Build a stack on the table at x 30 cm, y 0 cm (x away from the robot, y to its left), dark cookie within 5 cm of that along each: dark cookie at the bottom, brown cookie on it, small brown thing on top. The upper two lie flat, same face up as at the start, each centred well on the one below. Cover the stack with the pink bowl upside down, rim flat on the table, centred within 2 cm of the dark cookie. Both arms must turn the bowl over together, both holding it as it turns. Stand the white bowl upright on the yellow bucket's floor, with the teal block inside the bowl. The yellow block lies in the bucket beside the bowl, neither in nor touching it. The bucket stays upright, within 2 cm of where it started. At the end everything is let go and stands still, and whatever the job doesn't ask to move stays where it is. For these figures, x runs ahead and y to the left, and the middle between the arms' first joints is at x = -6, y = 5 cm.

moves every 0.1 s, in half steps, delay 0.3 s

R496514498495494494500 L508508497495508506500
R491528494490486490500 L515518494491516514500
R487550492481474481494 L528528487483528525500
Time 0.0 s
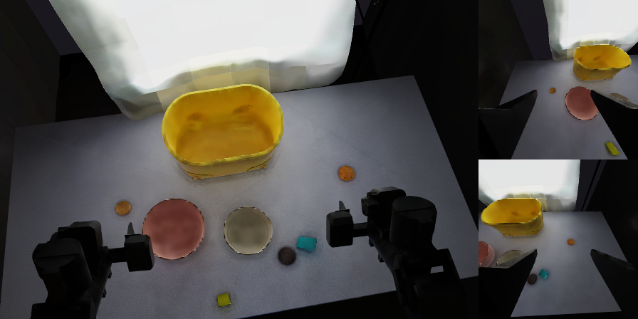C566 R564684310490565575599499515087 L442680294492560580599500510087

R483562490478466477494 L536538481479538533500
R476580488473458473493 L545544477476550538494
R474588485470450472500 L549550476474556542494
R474596482468446474493 L549550476476558542500
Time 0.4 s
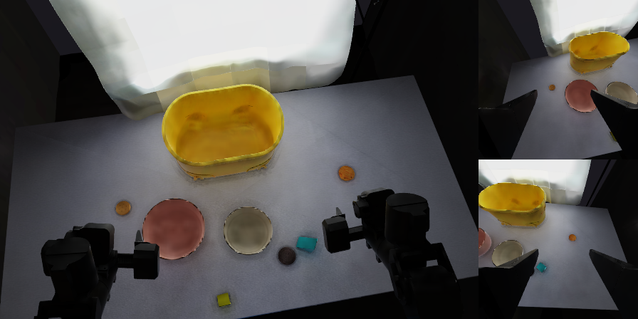C566 R562691309487573568596492526080 L446684292496565576599512496087

R471594481469442478500 L549550476478560541500
R473596483469442481493 L548548474478562538494
R473596483469442485500 L548550474477564537494
R475586483473448490494 L547550476479566535500
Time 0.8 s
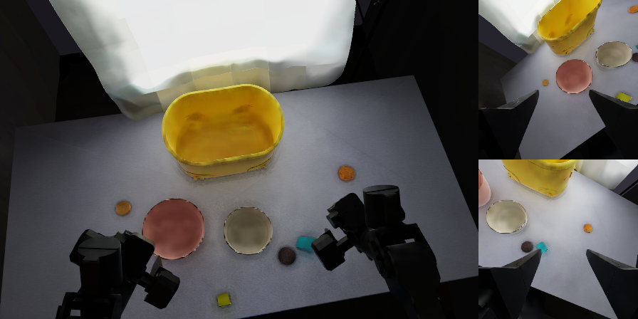C566 R557709305482588545579486560070 L455693286504577564583533455081

R481574487477454492500 L545548477480566534500
R483554490483466497500 L545548477482566533496
R487538492487476499500 L548546477482568530500
R493516498494488499500 L547546476483570527500
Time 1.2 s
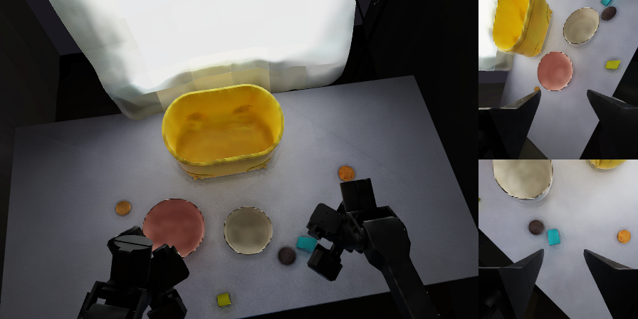C566 R552727302479596518549495587062 L465703281510587549544540420075

L545546477485570526500
L544544475485570526496
L545546477483570525500
L545546477484572522500
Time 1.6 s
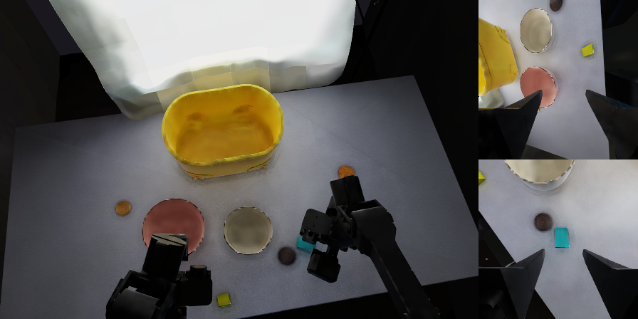C566 R550734300478597507537502593061 L474712276512594532493533406070

L545544477485572521500
L543544478484572519495
L543544478484572519495
L539538482486564515500
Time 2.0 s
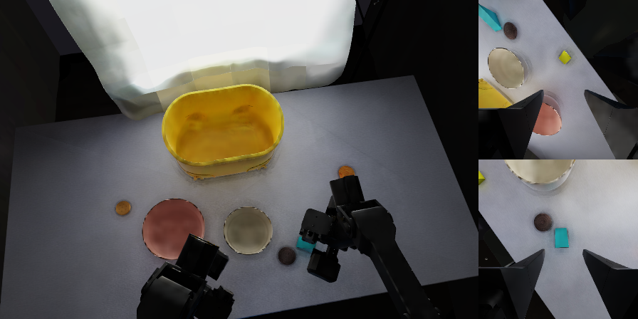C566 R550734300478597507536501593061 L483721271509598516444518419066

L537534483487558512500
L523524488490542507500
L518518491492530506500
L508510497497514502500
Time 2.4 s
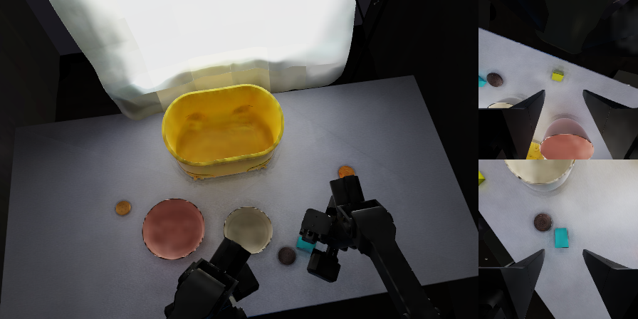C566 R550734300478597507536501593061 L491729266503600502412503453061

L503504500
hold
hold
hold
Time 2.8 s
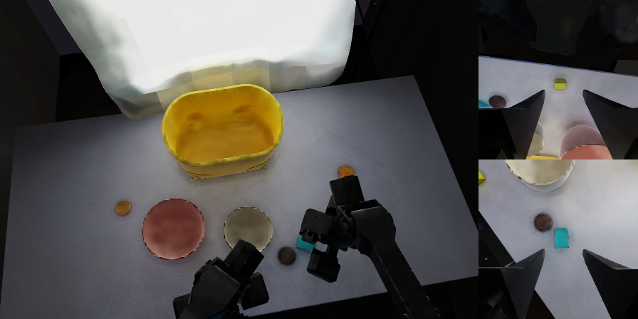C566 R550733300478597507536501593061 L494732265500600497405499469061

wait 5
R496518501501496502500 L502518506501502502500
R493538500 L503538510500504500500
R488550501500496500500 L503556510498506501500
R488554504 L502562509
R489540505 L500550503
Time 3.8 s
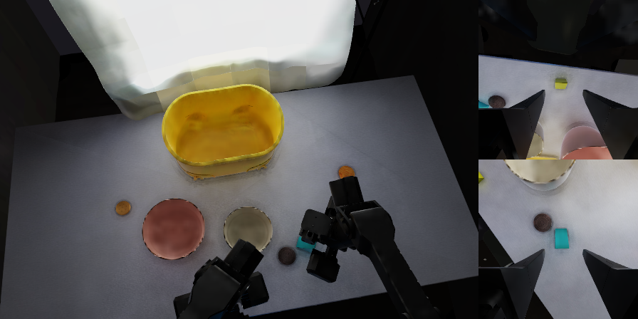C566 R550736300477597507536501593061 L494734265500600498405499470061

R492530503 L500534503
R495518504 L501522502
R498514501 L502516499
R500506500500500500495 L499508498500502500495
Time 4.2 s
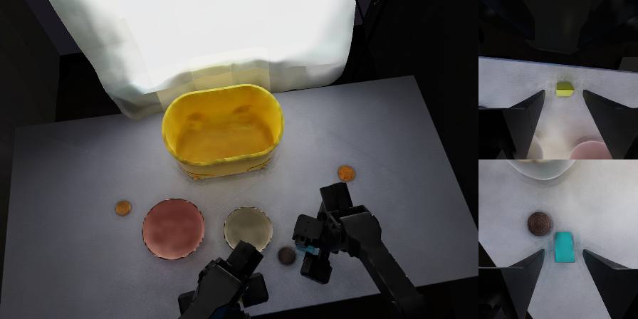C566 R547745301477597507534501594061 L495745267500600497404499472061

R500504500500500500495 L497502500500500500495
R502500499500500500492 L500500500500500500492
R500500500500500500492 L500498500500500500492
R500498500500498500492 L498500501501500502492
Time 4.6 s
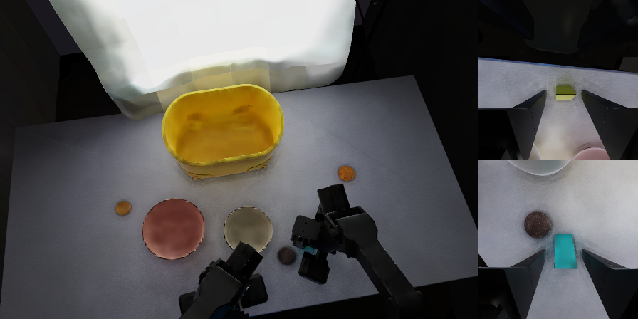C566 R547747301477597507534501594056 L495747267500600497404499472056

R499500498500500500492 L498500501500500500492
R500500500500500500495 L500500500500500500495
R500500500500500500492 L500500500500500500492
R500500500500500500492 L500498500500500500492
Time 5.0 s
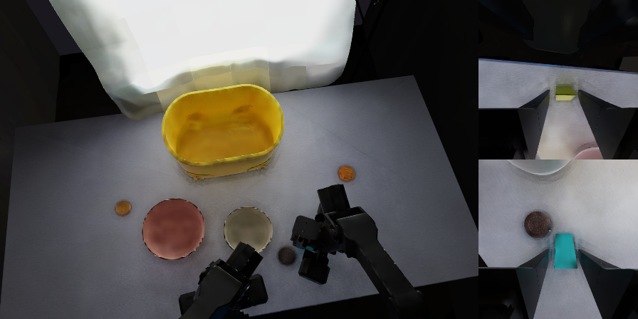C566 R547747301477597507534501594041 L495747267500600497404499473040

R498498501500500500492 L500500500500500500492
R501500502500502500492 L499502498500498500492
R500500500500500500495 L500500500500500500495
R502500499500500500492 L499500498500500500492
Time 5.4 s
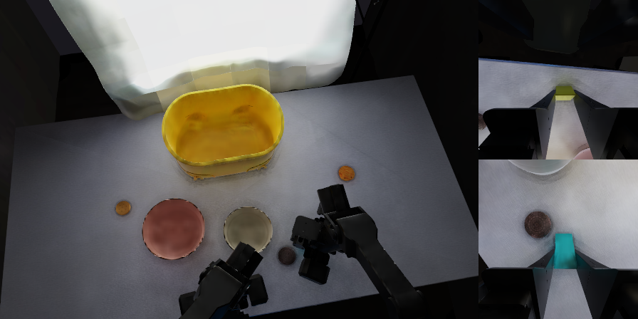C566 R547747301477597507533501594028 L495747267500600497404499473027

R500500500500500500495 L500500500500500500495
R500500500500500500495 L500500500500500500495
R502498499500500500506 L498478501500498500506
L498460501
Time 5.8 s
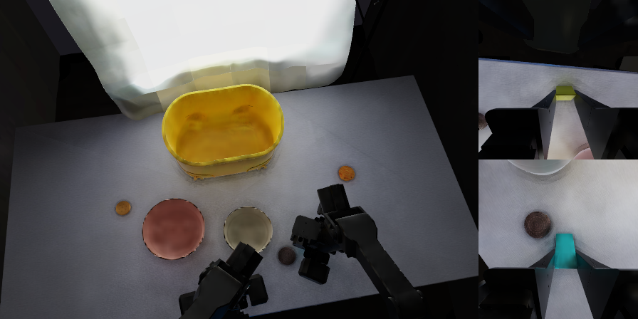C566 R547747301477597507533501594026 L495747267500600497404499473025

L491438522509482498500
L484428539515464497500
L475434563521446492500
L472448573526436488500
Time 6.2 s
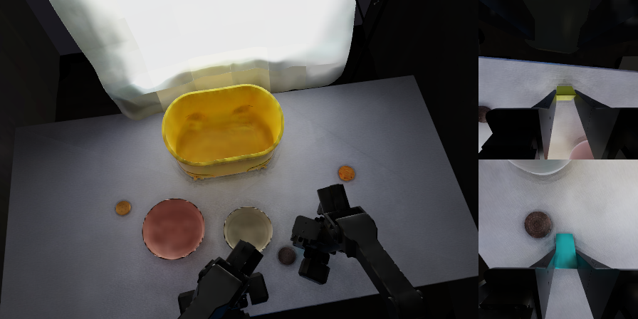C566 R547747301477597506533502594026 L495742267500600498404500471024

L468454581529432486500
L469452582529432486500
L469454582527434483500
L468454581529434481500
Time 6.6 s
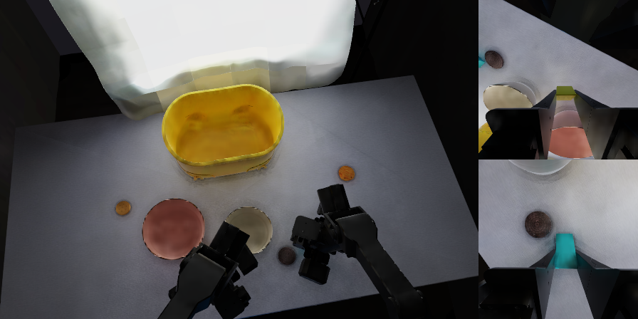C566 R547747301477597506533502594026 L490730280503599514422511439024

L468452581529434479500
L466452582531436478500
R498480501 L467452584530438473500
R500462500 L466450585531438472500
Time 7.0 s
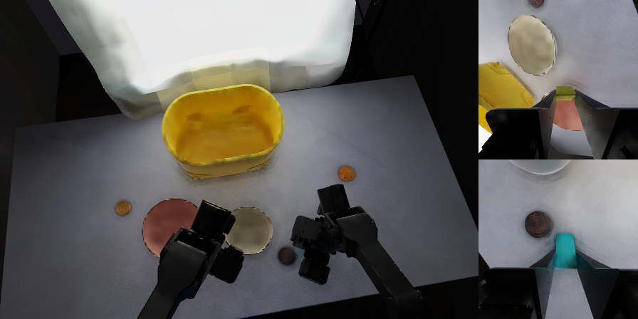C566 R547747301477597506533502594026 L484721297502594535459533415024

R488430504500504500500 L466452585532438469500
R477410502 L464450583534440468500
R444404509499514498500 L466448585534444465500
R422410508498524497500 L464452583533444464500
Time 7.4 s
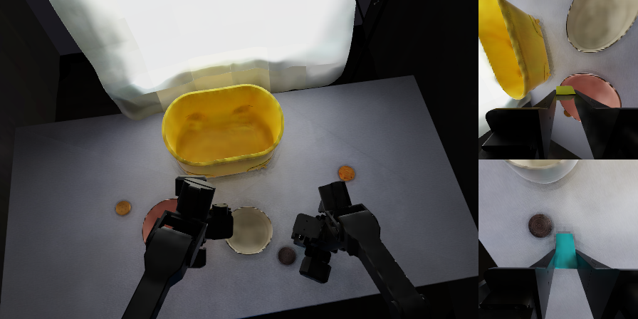C566 R546742301477597506533502594026 L477712314498584554506554416024

R393442514500548497500 L464450583536446461500
R381476518499564498500 L466450582536448461500
R386508517501558502500 L467456574533456464500
R401520518502546503500 L473460565531464468500
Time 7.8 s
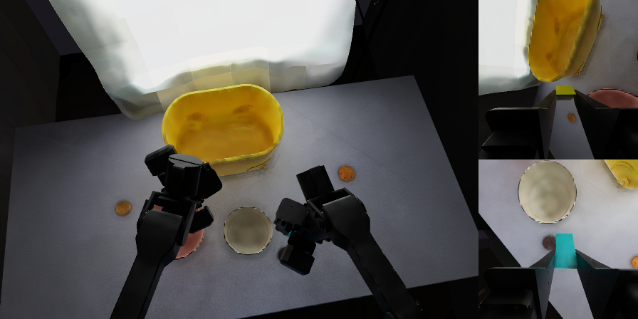C566 R534724303479597509545501589026 L470703331491571570549565442024

R432522513502530503500 L482470546524476475500
R452522508501520502500 L488482534516482481500
R476510505501510502500 L493490518507490490500
R492504503 L499500506
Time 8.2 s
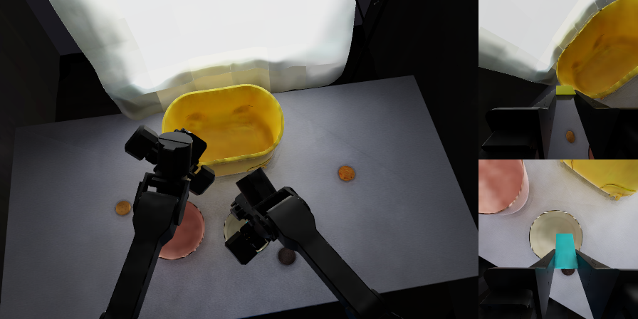C566 R513726306484597517574501567026 L464695346483557581576559474024

L499504498
hold
hold
hold
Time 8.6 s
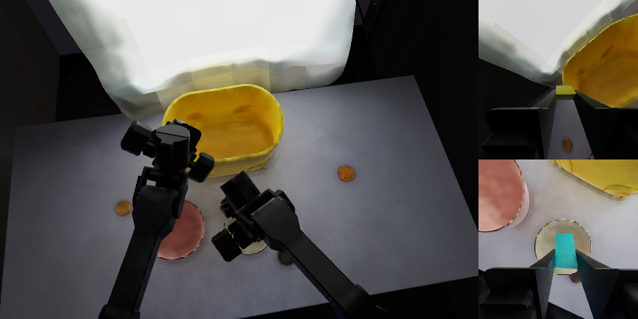C566 R509728307485597519579501561026 L463693349482554582581555482024

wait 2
R499522498 L503502520503502500500
R500540497 L501502539
R500560497 L503506568509500498500
R502566499 L500514584510500497500
R500556500 L506532590510502497500
